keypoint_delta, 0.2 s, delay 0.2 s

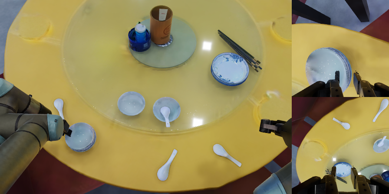R 320 582 235, 9 87 49, -98 0 18, 30. L -310 925 346, 41 91 -9, -89 42 19, 29. Camera 1003, 0 88 48, 100 0 0

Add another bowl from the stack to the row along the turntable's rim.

R500500500496500501504500499 L500500500527488494475512505
